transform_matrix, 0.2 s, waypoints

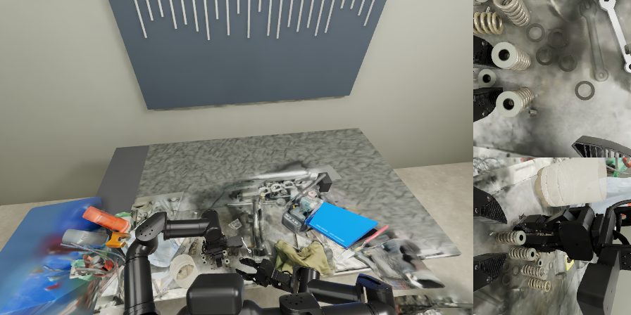R 285 -80 76, 46 79 -40, 87 -50 0, 37. L 339 29 18, 0 0 -100, -98 -18 0, 23. Camera -83 -59 1214, 70 -3 -71, -6 -100 -2
right matrix: 0.199 0.866 0.459 0.285 0.352 -0.500 0.791 -0.080 0.915 0.004 -0.404 0.076; gripper: 0.037
left matrix: 0.182 -0.983 -0.004 0.339 -0.983 -0.182 0.001 0.029 -0.002 0.004 -1.000 0.018; gripper: 0.023

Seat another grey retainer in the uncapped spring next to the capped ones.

right matrix: 0.199 0.866 0.458 0.285 0.351 -0.500 0.792 -0.080 0.915 0.003 -0.404 0.076; gripper: 0.038
left matrix: 0.179 -0.984 -0.002 0.339 -0.984 -0.179 0.004 0.030 -0.004 0.002 -1.000 0.023; gripper: 0.015
